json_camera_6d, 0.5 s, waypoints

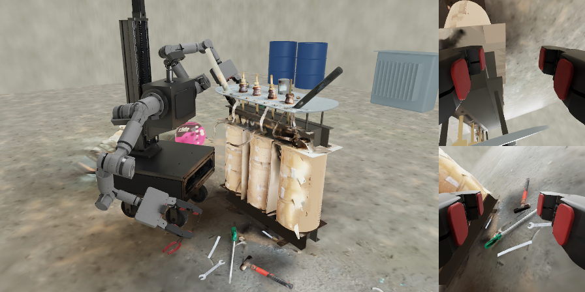R -125 391 1665, 92 38 7, -31 83 -46, 106. L 149 -322 2319, 51 85 11, 75 -51 42, 106. Camera 1199, 0 -94 -34
{"right": {"position": [-0.125, 0.391, 1.665], "rotation": [0.235, -0.405, -0.884, -0.308, 0.831, -0.463], "gripper": 0.106}, "left": {"position": [0.149, -0.322, 2.319], "rotation": [-0.408, 0.133, 0.903, 0.755, -0.508, 0.415], "gripper": 0.106}}

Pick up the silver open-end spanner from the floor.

{"right": {"position": [-0.061, 0.527, 1.693], "rotation": [0.483, -0.731, -0.483, -0.052, 0.527, -0.848], "gripper": 0.106}, "left": {"position": [0.149, -0.322, 2.320], "rotation": [-0.409, 0.135, 0.903, 0.754, -0.507, 0.417], "gripper": 0.106}}
